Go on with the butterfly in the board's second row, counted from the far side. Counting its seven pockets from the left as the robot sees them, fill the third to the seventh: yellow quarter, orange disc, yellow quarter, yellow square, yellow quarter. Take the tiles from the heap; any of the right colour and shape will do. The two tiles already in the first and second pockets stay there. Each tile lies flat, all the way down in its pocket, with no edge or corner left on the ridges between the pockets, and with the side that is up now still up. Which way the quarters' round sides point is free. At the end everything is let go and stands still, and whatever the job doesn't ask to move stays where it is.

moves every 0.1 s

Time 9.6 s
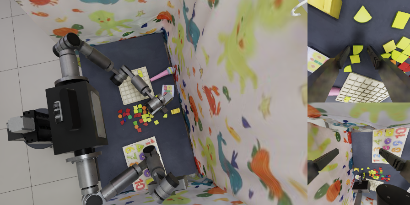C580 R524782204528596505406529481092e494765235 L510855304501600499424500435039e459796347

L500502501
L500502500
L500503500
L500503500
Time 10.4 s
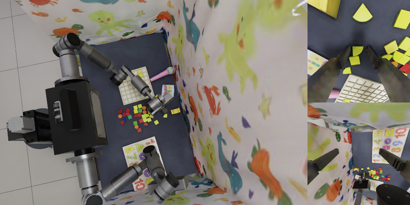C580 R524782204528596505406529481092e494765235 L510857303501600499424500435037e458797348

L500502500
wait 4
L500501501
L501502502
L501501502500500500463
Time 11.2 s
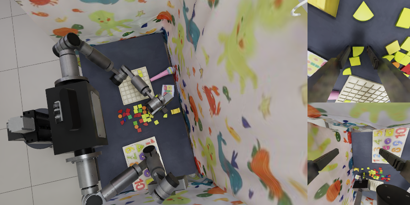C580 R524782204528596505406529481092e494765235 L510858304501600499424500435032e458797348

L500500501500500500463
L500500500500500500474
L500500500500500500477
L500500500500500500477
L500500500500500500477
L500494500
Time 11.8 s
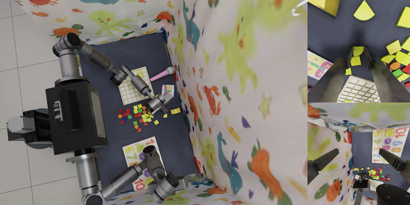C580 R524782204528596505406529481092e494765235 L510858304501600499424500435024e458797348

L500488500
L501486500
L500489500
L500489499
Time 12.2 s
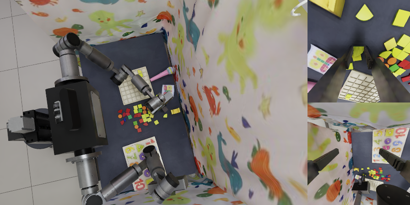C580 R524782204528596505406529481092e494765235 L510854305501600500424501435024e459796348

L500487500
L500485500
L500489500
L500495499
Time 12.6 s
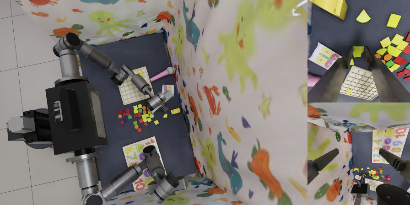C580 R524782204528596505406529481092e494765235 L510849305501600500424501435024e460794348

hold
hold
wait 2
L499501503e500502503
L496503511499503500490e498508510
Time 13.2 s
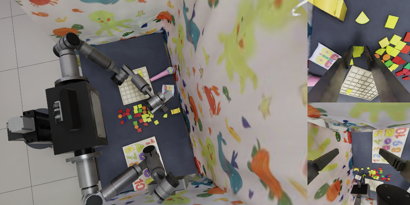C580 R524782204528596505406529481092e494765235 L510848305501600499423500436024e460795349

L492505521499506501490e494516518
L486508531499507501490e491521526
L481510539499509501490e486526533
L476511546499511501490e482528537
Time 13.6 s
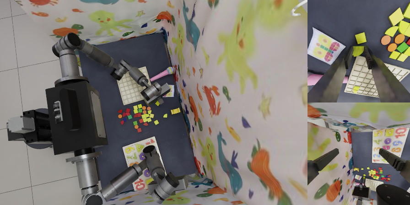C580 R524782204528596505406529481092e494765235 L503851319500600497416499446024e455803360

L471509549500511500490e478528540
L467508551501512500490e475526541
L466506549501512500490e474522539
L466504544502511500490e475518535
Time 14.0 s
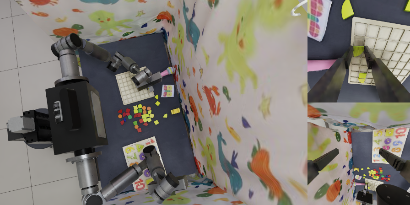C580 R524782204528596505406529481092e494765235 L490853339500600498408500462024e446813376

L469502537502510500490e477513529
L476501529501508500490e482509522
L486501518501505500490e489505514
L494501506e496502505
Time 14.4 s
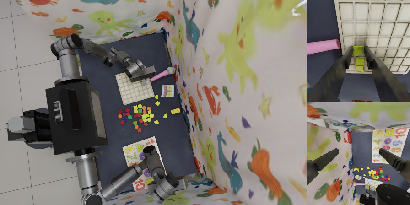C580 R524782204528596505406529481092e494765235 L482853349500600500404500471024e440817384

hold
hold
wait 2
L499501502
L498501503
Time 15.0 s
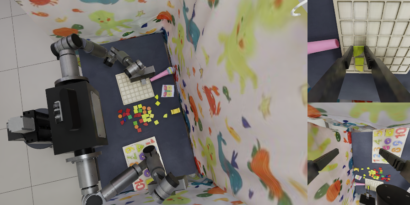C580 R524782204528596505406529481092e494765235 L481854350500600500404500471024e439817385

L498501503500501500490
L498501503
L498501503500502500490
L499501502
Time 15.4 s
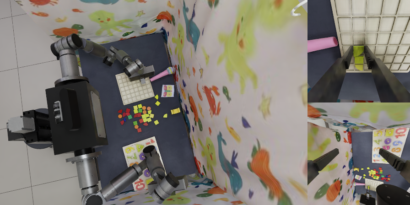C580 R524782204528596505406529481092e494765235 L480854351500600500404500473024e438817386

L499501502
L499501502
L499501502
L500501500
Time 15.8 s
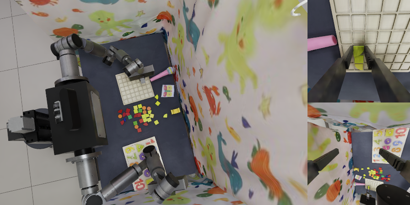C580 R524782204528596505406529481092e494765235 L480854352500600500404500474024e438817387

L501502499
L501502499
L501502499
L502501500
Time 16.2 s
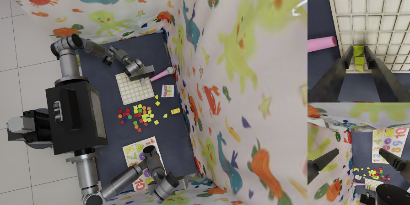C580 R524782204528596505406529481092e494765235 L481855351500600500403500474024e438817387

L502501500
L501502499
L501502499
hold
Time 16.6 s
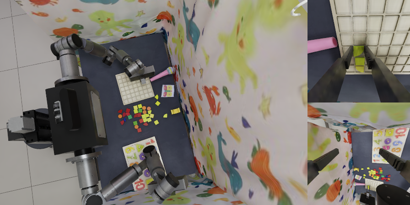C580 R524782204528596505406529481092e494765235 L481856351500600500404500474023e438817387

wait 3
L500500501
L499501501
L498501501
L498501502
L499501502
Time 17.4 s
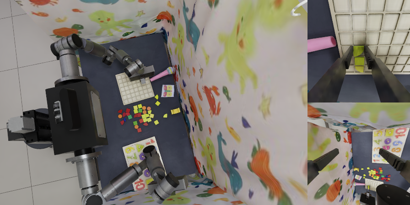C580 R524782204528596505406529481092e494765235 L481856352500600500403500474023e437818387

L499501502
L499502501
L499502500
hold
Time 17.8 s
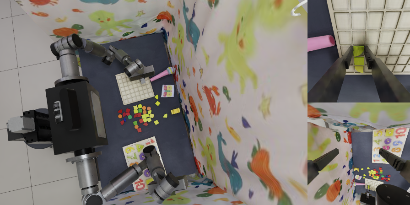C580 R524782204528596505406529481092e494765235 L480857352500600500404500474023e436818388

hold
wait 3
L500500500499501500514
L500500500499501500509
L500499501500500500505
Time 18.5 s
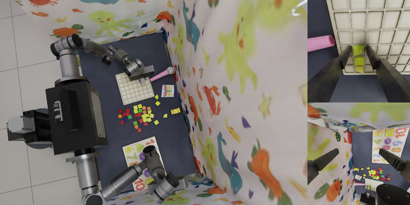C580 R524782204528596505406529481092e494765235 L480857352500600499403500475034e436818388

L500498500
L500492500
L500487500
L501485500
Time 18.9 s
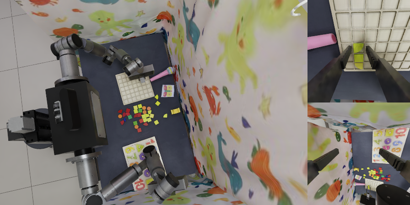C580 R524782204528596505406529481092e494765235 L480854353500600500403500474032e438817387

L501489500
L501495500
hold
hold
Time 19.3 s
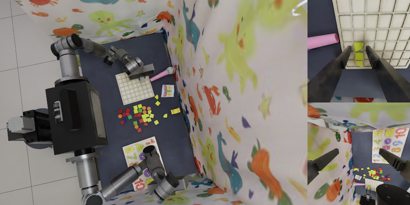C580 R524782204528596505406529481092e494765235 L480852353500600500403500474032e439816387

hold
L503501496500498500500e502500497
L511502488499493500500e507498490
L521504477499486500500e513495480
L529505468499482501500e519491472
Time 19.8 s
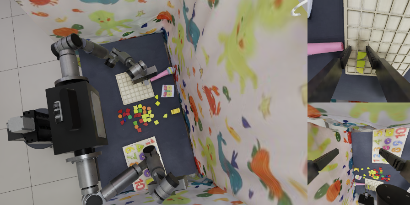C580 R524782204528596505406529481092e494765235 L486853346500600499408499460032e443815381

L533504462499480501500e522488467
L534502460500479500500e522485465
L530501461501480499500e520484465
L525500465501483499500e516484469
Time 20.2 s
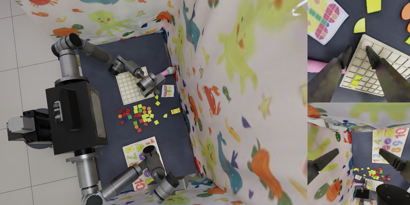C580 R524782204528596505406529481092e494765235 L498854331500600499423499436032e450810368

L519500473501487500500e512486475
L512499484501492500500e507491485
L505499494e503497495
hold
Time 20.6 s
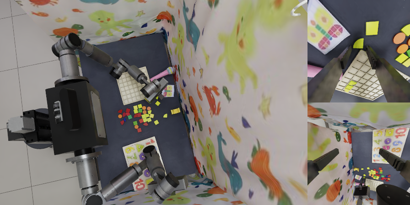C580 R524782204528596505406529481092e494765235 L503854324500600500432500427032e454806361

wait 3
L500502500
L500502500
L500502500500501500500
L500503500
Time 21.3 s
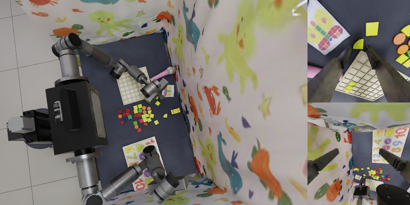C580 R524782204528596505406529481092e494765235 L504855324500600500432500427032e454806361

L499503500500501500500
L499502500
L500502500500501500500
L500503501
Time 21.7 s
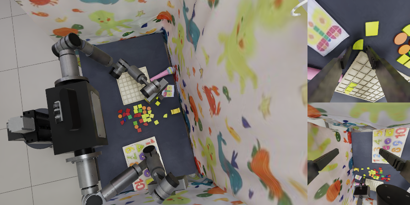C580 R524782204528596505406529481092e494765235 L503856323500600500431500428032e453806362

L500503501500501500500
L500503500
L500502500500501500500
L500502500
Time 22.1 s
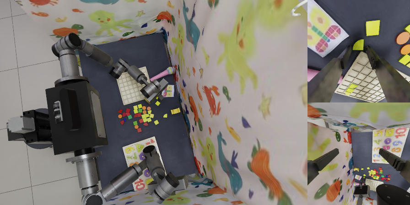C580 R524782204528596505406529481092e494765235 L503857324500600500430500429032e453807362

hold
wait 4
L500501501
L500502501
L500503501
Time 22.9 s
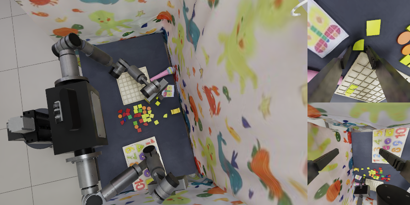C580 R524782204528596505406529481092e494765235 L503857324500600500430500429032e453807362

L501503501
L501502501
hold
hold
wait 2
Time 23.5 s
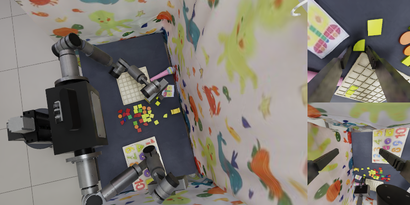C580 R524782204528596505406529481092e494765235 L504858324500600500430500429032e453807362

L500500500500501500468
L500500499500501500468
L500500500500500500477
L500500500500500500477
L500500500500500500477
L500495500
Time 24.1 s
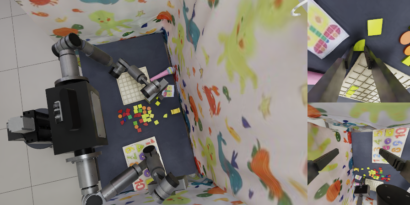C580 R524782204528596505406529481092e494765235 L504858324500600500429500429024e453807362

L499490500
L500488500
L500487500
L500492500
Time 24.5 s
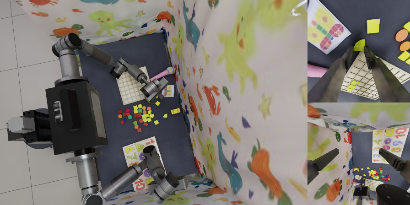C580 R524782204528596505406529481092e494765235 L503854325500600501429501429024e454806362

L501498500
hold
hold
L497500501500502500490e498503502
L491501507499508500490e494508506
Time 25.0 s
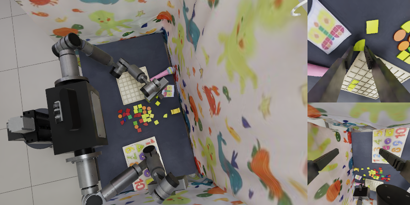C580 R524782204528596505406529481092e494765235 L503853325501600500427500432024e453806363

L484502514499514500490e488514511
L477503521500518500490e484517514
L473502524500521500490e481518516
L471502525501522500490e480518516
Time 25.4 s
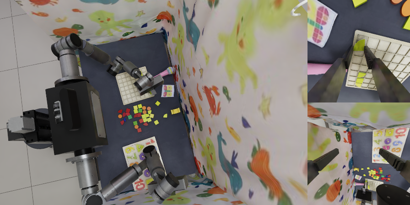C580 R524782204528596505406529481092e494765235 L493854333501600499410500456024e447813368

L473502523501520500490e481516515
L478502519500515500490e484512512
L486501512500509500490e490507507
L494501505500503501490e496503503
